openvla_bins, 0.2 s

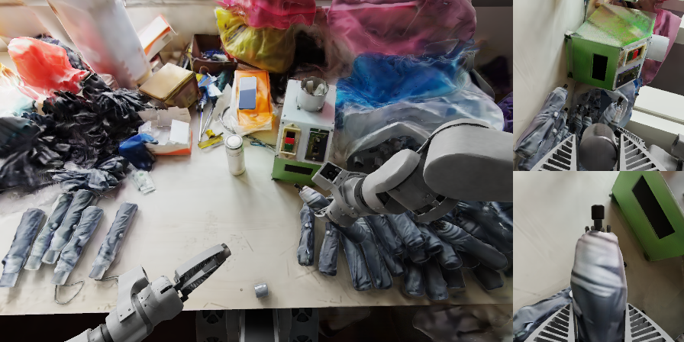R 188 100 642, -7 25 97, 65 -72 23, 45. L -93 204 561, 75 -44 49, 0 -75 -67, 38. Camera 798, 1 -48 -88

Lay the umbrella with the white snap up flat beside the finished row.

106 127 127 137 114 102 0 128 128 128 128 128 128 0
